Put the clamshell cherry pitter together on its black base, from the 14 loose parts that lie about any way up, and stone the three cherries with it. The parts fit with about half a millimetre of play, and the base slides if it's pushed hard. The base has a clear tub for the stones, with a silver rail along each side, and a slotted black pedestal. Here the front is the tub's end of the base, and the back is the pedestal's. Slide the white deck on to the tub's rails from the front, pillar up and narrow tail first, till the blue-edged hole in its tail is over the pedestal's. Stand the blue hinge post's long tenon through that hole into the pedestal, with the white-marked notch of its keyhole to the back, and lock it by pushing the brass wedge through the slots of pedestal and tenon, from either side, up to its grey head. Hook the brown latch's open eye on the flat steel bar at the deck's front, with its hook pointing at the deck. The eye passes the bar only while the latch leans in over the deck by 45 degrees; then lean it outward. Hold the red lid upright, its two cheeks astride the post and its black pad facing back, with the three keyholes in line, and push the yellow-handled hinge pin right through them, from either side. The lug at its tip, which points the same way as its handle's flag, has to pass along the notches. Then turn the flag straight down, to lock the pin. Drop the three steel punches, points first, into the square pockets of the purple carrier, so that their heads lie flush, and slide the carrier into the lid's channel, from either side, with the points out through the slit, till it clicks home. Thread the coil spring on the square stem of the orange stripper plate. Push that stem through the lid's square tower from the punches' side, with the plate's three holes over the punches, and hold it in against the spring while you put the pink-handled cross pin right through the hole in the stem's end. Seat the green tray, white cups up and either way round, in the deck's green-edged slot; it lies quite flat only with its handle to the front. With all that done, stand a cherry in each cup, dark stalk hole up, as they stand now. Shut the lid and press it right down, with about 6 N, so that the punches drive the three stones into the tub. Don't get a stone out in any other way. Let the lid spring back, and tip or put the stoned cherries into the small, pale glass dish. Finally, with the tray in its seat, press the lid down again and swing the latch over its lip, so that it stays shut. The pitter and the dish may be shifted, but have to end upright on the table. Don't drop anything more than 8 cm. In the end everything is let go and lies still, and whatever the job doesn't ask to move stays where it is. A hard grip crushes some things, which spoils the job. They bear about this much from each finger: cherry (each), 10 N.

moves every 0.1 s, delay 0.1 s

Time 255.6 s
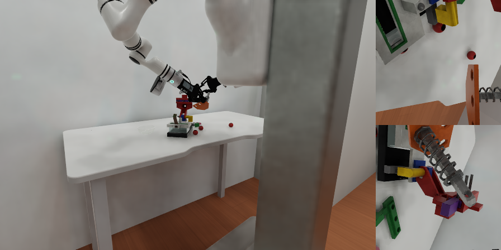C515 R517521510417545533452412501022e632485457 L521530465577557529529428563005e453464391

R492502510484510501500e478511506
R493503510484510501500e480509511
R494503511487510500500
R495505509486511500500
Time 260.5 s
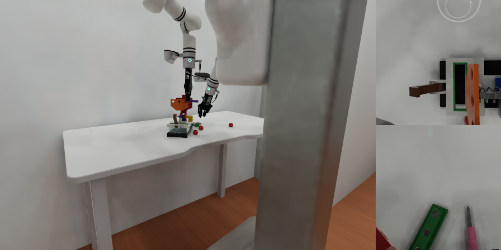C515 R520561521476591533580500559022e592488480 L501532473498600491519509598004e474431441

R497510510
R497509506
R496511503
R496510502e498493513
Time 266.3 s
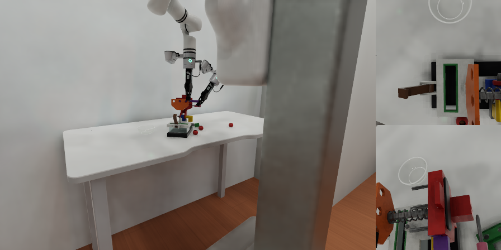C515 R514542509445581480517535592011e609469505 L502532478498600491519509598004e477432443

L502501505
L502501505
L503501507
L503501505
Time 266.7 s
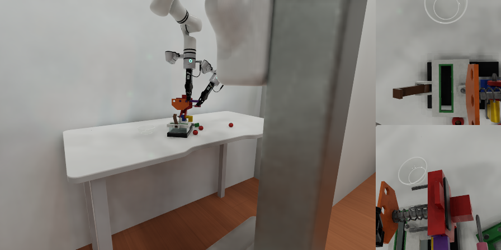C515 R514542509445581480517535592011e609469505 L502532480498600491519509598004e479433444

L502501502
hold
hold
hold
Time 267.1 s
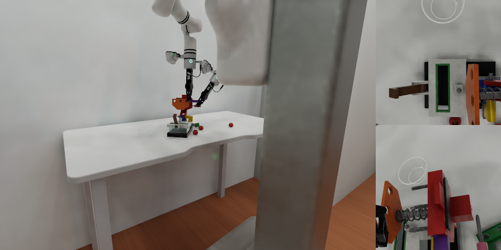C515 R514542509445581480517535592011e609469505 L503532481498600491519509598005e481433444

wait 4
L501501500
L501501501
L500501502
L500500502
L500500502
L500500502
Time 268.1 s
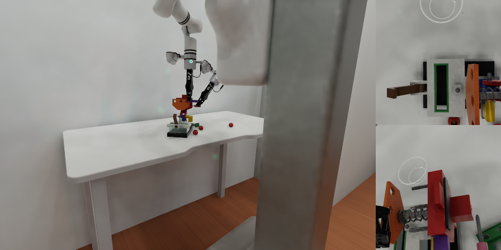C515 R514542509445581480517535592011e609469505 L503532482498600491519509598005e481434445

L501500501
L502499501
L502500501
L501501501
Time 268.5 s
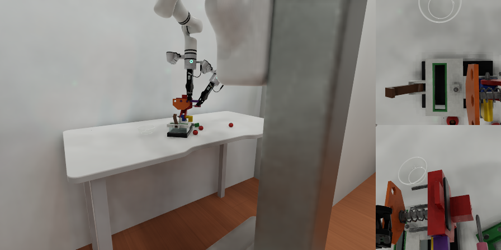C515 R514542509445581480517535592011e609469505 L503532482498600491519509598005e482434445

L500501501
L500501502
L500501502
L500500502
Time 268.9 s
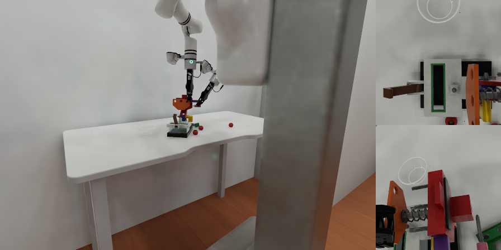C515 R514542509445581480517535592011e609469505 L503533483498600491519509598005e483434445

L500500502
L501500502
L501500503
L501500503
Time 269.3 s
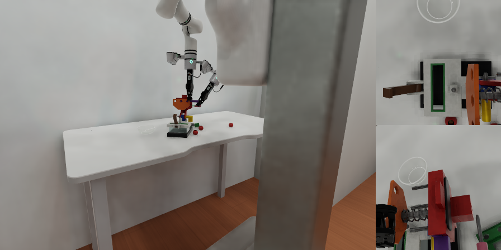C515 R514542509445581480517535592011e609469505 L503532483498600490519510598005e484434446

L501501503
L501501503
L501501504
L501501505
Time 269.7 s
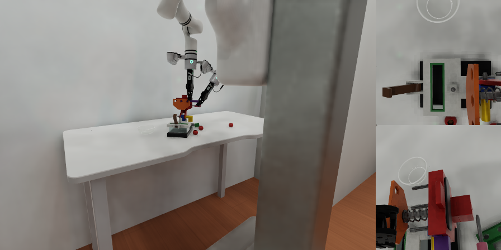C515 R514542509445581480517535592011e609469505 L503532484498599490519510598004e485435446

L501501504
L501501504
L500501504
hold
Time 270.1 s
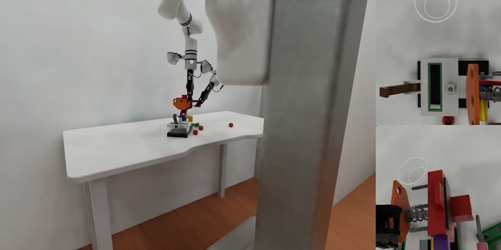C515 R514542509445581480517535592011e609469505 L504533485498600491519509598004e485435446

hold
hold
L500500500
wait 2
L500500500
L500500501
L500500502
L500500502
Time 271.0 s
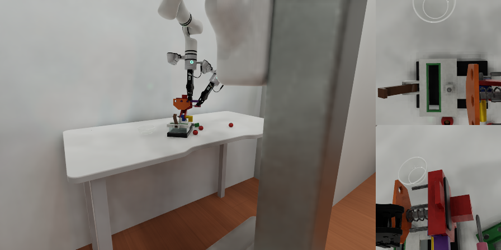C515 R514542509445581480517535592011e609469505 L504533485498600491519509598004e486435446

L500500502
L500500502
L500500503
L500499503
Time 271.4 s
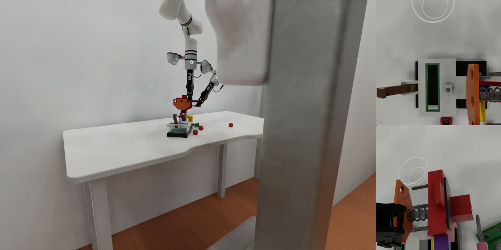C515 R514542509445581480517535592011e609469505 L504533486499600491519510598004e487435446

L501499503
L501500502
L501501502
L501501502
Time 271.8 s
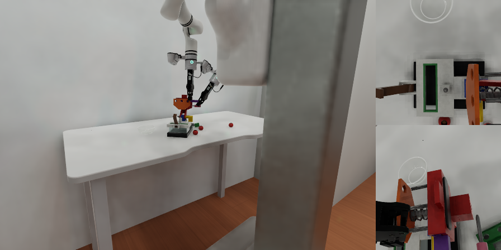C515 R514542509445581480517535592011e609469505 L504533487498600491519509598004e488435447

L501501502
L501500502
L500500502
L500500502
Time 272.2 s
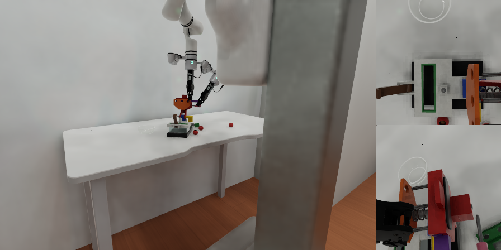C515 R514542509445581480517535592011e609469505 L504533487498600491519509598004e489436447

L500500502
L501500503
L501499503
L501500502
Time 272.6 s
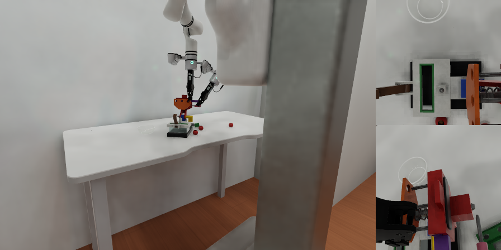C515 R514542509445581480517535592011e609469505 L504533488498600491519509598004e490436447

L501500501
L501501502
L501501502
L501500502
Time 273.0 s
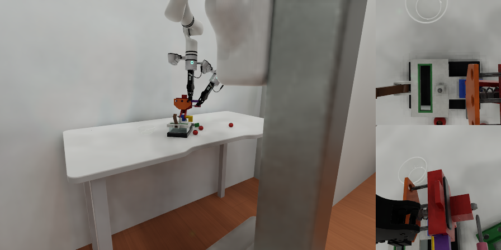C515 R514542509445581480517535592011e609469505 L504533489498600491519509598004e491437448

L500500502
L500500502
L501500503
L501500504
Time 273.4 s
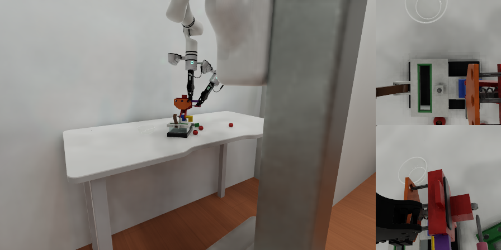C515 R514542509445581480517535592011e609469505 L504533489498600490519510598004e493437448

L501500504
L502500504
L502501504
L501501504
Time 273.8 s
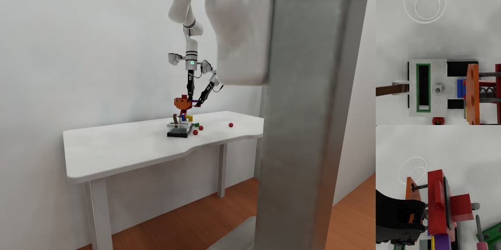C515 R514542509445581480517535592011e609469505 L505533490498599490519510598004e495437448

L501501504
L501501504
L501501504
L501500504
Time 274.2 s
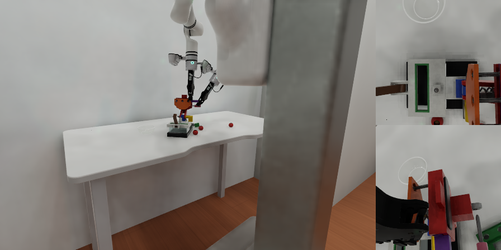C515 R514542509445581480517535592011e609469505 L505533490498599490519510598004e496438449

L501500505
L501500504
L501500503
L500500503
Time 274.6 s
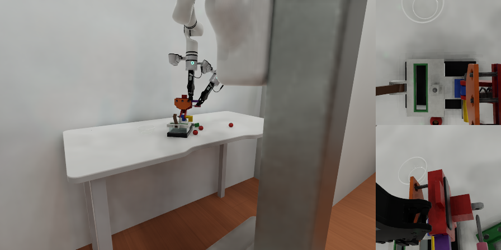C515 R514542509445581480517535592011e609469505 L505533491498599490519510598004e498438449

L500500503
L501500503
L501500502
L500500502e496498500
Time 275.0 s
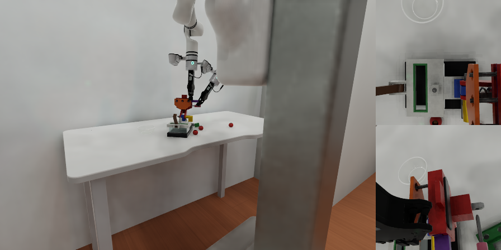C515 R514542509445581480517535592011e609469505 L505533491498600490519510598004e498438449

hold
hold
hold
hold
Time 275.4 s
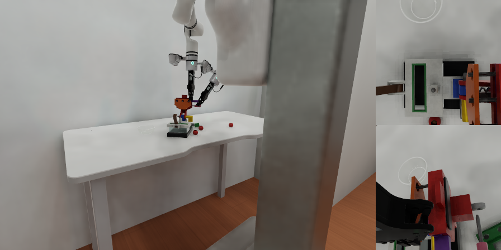C515 R514542509445581480517535592011e609469505 L505533491498600491519510598004e498438449

R498501502
R496502503
R495501502
R496500501
R497499501
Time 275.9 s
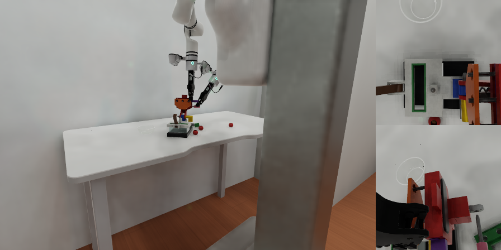C515 R513543510445581480518535592011e607469505 L505533491498600491519510598004e498438449

R497499501
R497499501
R498499500
R498499500
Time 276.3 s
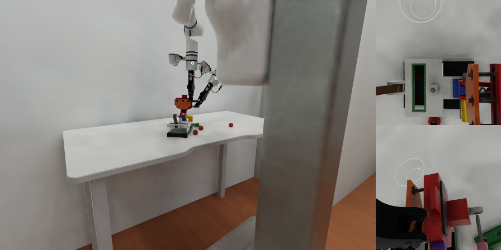C515 R512543510445581480518535592011e607469505 L505533491498600491519510598004e498438449

R498499500
R497499500
R497499500
R498499500
R498499501
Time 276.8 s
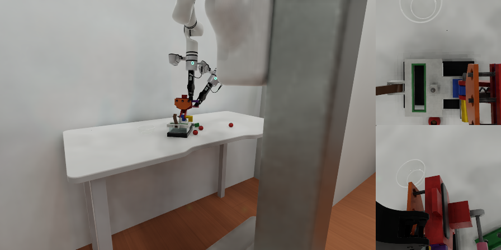C515 R511543510445581480517535592011e606469505 L505533491498600491519510598004e498438449

R498499501
R498500501
hold
R499500500
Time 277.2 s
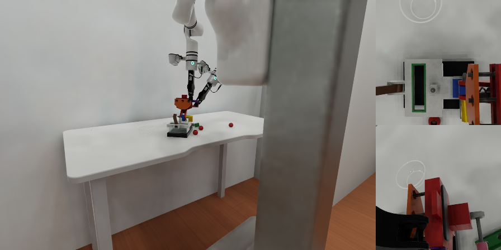C515 R511543510445581480517535592011e605469505 L505533491498600491519510598004e498438449

R499500500
R498500500
R498500500
R498500500
R498500501
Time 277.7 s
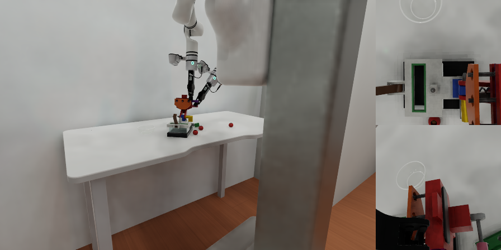C515 R510543510445581480517535592011e605469505 L505533491498600491519510598004e498438449

hold
hold
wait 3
R497500500
R495500501
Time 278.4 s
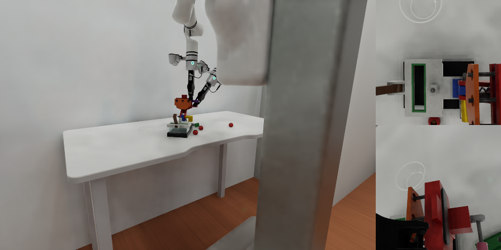C515 R510543510445581480517535592011e604469506 L505533492498600491519509598004e498438449

R494500501
R494500501
R495500501
R495500501
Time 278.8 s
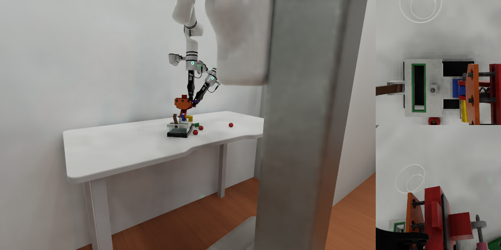C515 R507543511445581480517535592011e602469506 L505533492498600491519509598004e498438449

R496500501
R497500501
R498500500
hold
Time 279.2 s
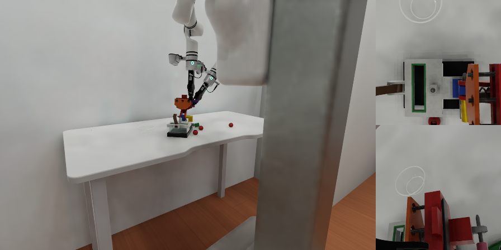C515 R506543511445581480517535592011e600469506 L505533492498600491519509598004e498438449

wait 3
L500500499
R499500499 L500500498
R499500498 L500500497
R499500498 L500500497
